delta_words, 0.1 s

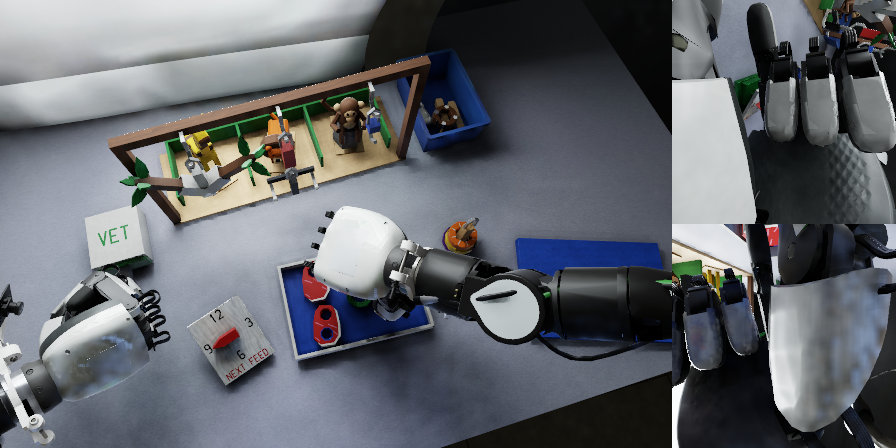R 33 601 150, -12 98 -16, 81 0 -58, 38, tips 22 106 81, 26 45 88, 23 74 8, 41 72 -2, 58 70 -13. L -276 562 137, -17 87 47, 95 2 31, 29, tips 34 -100 70, 36 -49 77, 15 -76 6, 30 -74 -6, 46 -72 -18. Camera 636, 0 93 37, 100 0 0

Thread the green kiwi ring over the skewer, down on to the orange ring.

R down 7 away 1 tipright 1 close 2t500500500i500500500 L right 0 tipaway 0 open 5i500500500r500500500
